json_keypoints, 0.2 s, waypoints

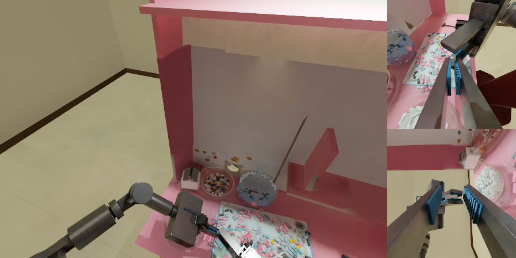R 285 -90 163, 79 61 0, -1 1 -100, 33. L 291 -66 162, -18 -81 -56, -98 22 0, 5. Base. Camera 57 0 840, 75 1 -66, 0 -100 -1
{"right": {"points": [189.7, -163.3, 163.0, 284.7, -90.0, 189.6, 284.4, -89.5, 136.7]}, "left": {"points": [312.9, 31.1, 229.8, 279.0, -62.9, 162.2, 303.3, -68.4, 162.3]}, "base": [0.0, 0.0, 0.000]}

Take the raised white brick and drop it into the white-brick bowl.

{"right": {"points": [189.4, -172.3, 163.1, 284.3, -98.9, 190.2, 284.1, -98.4, 136.3]}, "left": {"points": [317.5, 48.9, 231.5, 288.1, -44.6, 161.5, 307.6, -48.9, 161.9]}, "base": [0.0, 0.0, 0.001]}
